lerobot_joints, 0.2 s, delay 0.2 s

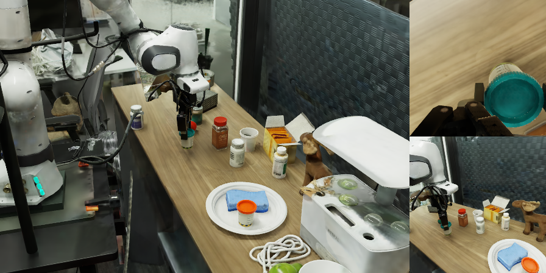R joints 13 5 -5 -144 -1 150 30, 463 62 81, 1 0 -100, 38 92 0, 51. Camera 229 -1097 745, 22 84 -50, 97 -24 1
{"j1.pos": 13.2, "j2.pos": 4.7, "j3.pos": -5.5, "j4.pos": -144.5, "j5.pos": -0.6, "j6.pos": 149.8, "j7.pos": 30.1, "grip.pos": 61}

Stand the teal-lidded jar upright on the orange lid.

{"j1.pos": 8.7, "j2.pos": 1.5, "j3.pos": -9.2, "j4.pos": -142.6, "j5.pos": -0.4, "j6.pos": 143.8, "j7.pos": 20.2, "grip.pos": 37}
